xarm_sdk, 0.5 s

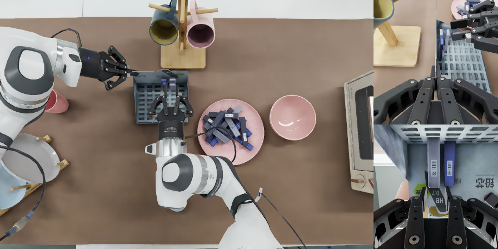R 638 44 112, 98 1 -22, -1 100 0, 32. L 683 158 133, 1 -77 -63, -100 -1 0, 3. Camera 439 -1 854, 12 0 -99, -1 -100 0
right.set_servo_cartesian([637.8, 44.5, 112.4, 179.0, 77.6, 179.4])
right.set_gripper_position(307)
left.set_servo_cartesian([683.0, 157.6, 132.9, 179.8, -50.6, -89.2])
left.set_gripper_position(31)

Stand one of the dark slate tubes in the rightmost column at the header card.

right.set_servo_cartesian([583.9, 20.0, 148.6, 171.8, 57.9, 167.8])
right.set_gripper_position(301)
left.set_servo_cartesian([682.1, 159.7, 127.0, 179.2, -50.0, -89.1])
left.set_gripper_position(1)
